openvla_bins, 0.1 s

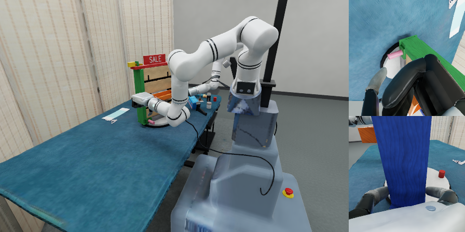R -21 -88 1196, -50 56 -65, -84 -16 51, 61, tips -4 85 134, -14 136 153, -15 87 76, -34 79 72, -51 80 66. L -156 -37 948, -3 43 90, -63 -71 32, 73, tips 5 78 138, 19 142 151, 21 87 84, 37 78 73, 54 80 67. Camera 486, -1 -92 -40

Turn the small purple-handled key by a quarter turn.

128 128 128 128 128 128 136 128 128 128 128 128 128 128 128 128 128 128 128 128 128 128 125 130 133 131 131 114 196 128 128 128 128 128 128 128 128 128 128 128 128 128 128 128
